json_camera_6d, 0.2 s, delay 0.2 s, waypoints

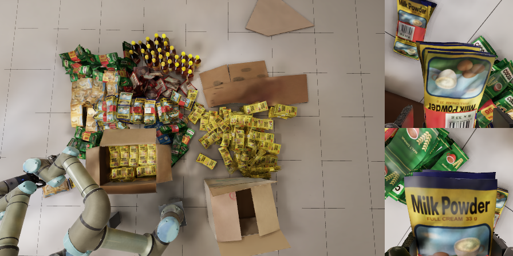R -879 256 1260, -15 20 97, 54 84 -9, 77. L -944 293 1213, 38 -16 91, -55 -83 8, 87. Camera 1550, 0 -10 -100
{"right": {"position": [-0.879, 0.256, 1.260], "rotation": [0.830, -0.506, 0.235, 0.537, 0.839, -0.088], "gripper": 0.077}, "left": {"position": [-0.944, 0.293, 1.213], "rotation": [-0.749, 0.529, 0.399, -0.546, -0.834, 0.081], "gripper": 0.087}}

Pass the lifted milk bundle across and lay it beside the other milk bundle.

{"right": {"position": [-0.878, 0.256, 1.260], "rotation": [0.831, -0.504, 0.235, 0.535, 0.840, -0.088], "gripper": 0.037}, "left": {"position": [-0.929, 0.288, 1.249], "rotation": [-0.756, 0.516, 0.403, -0.530, -0.844, 0.086], "gripper": 0.088}}
